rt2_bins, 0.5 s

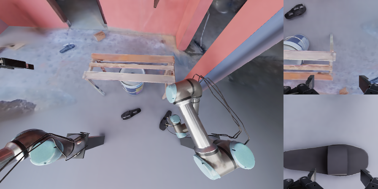R 208 -282 79, 0 0 -100, -86 51 0, 88. L 375 562 845, 48 1 -88, 0 100 1, 88. Camera 104 4 1178, 38 1 -92, 1 -100 -1

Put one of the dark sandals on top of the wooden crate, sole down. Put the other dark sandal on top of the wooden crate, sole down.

0 128 128 128 128 128 128 0 172 54 26 148 165 48 0
